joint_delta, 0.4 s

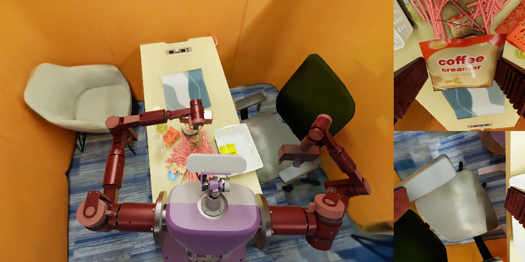R joints 158 -46 55 116 -107 125 -125, 308 -417 165, -2 -2 -100, 3 100 -3, 92. L joints -14 86 -9 -88 -74 98 99, 512 63 185, 23 1 -97, 2 100 1, 63. Camera -91 45 1225, 47 1 -88, 2 -100 0

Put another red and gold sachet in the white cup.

L458514478696424513665488
